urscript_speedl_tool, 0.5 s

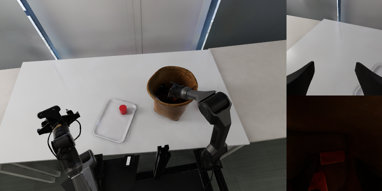R 148 933 553, 1 93 35, 52 -31 80, 73. L -393 692 330, -49 50 72, 85 10 51, 79. Camera 972, -2 85 53, 100 2 0

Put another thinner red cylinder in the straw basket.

speedl(in_tool([0.003, 0.014, -0.108, -0.01, 0.06, 0.11]), a=5) # right
rq_move(68) # right
speedl(in_tool([0.000, 0.000, 0.000, 0.00, 0.00, 0.00]), a=5) # left
rq_move(51) # left
